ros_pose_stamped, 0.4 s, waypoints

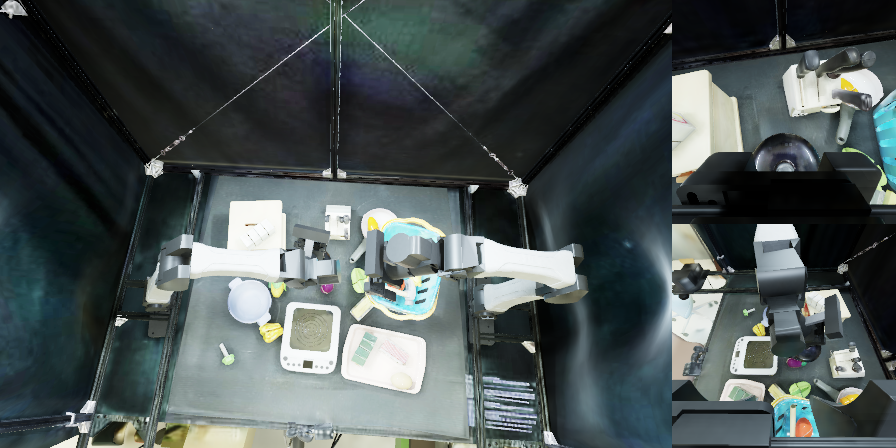R 18 -122 276, 3 73 -69, 100 -6 -2, 74. L 99 34 94, 63 -11 -77, -20 -98 -2, 23. Camera -228 -36 1220, 37 0 -93, 2 -100 1
right_pose: {position: {x: 0.0182, y: -0.1215, z: 0.2759}, orientation: {x: -0.671, y: -0.628, z: -0.282, w: 0.277}}
right_gripper: {position: 0.0740}
left_pose: {position: {x: 0.0991, y: 0.0342, z: 0.0938}, orientation: {x: 0.936, y: -0.099, z: 0.337, w: 0.024}}
left_gripper: {position: 0.0232}

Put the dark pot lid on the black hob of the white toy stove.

right_pose: {position: {x: 0.0182, y: -0.1216, z: 0.2757}, orientation: {x: -0.671, y: -0.628, z: -0.282, w: 0.277}}
left_pose: {position: {x: -0.0274, y: 0.0322, z: 0.1060}, orientation: {x: 0.915, y: -0.224, z: 0.330, w: 0.069}}
left_gripper: {position: 0.0000}
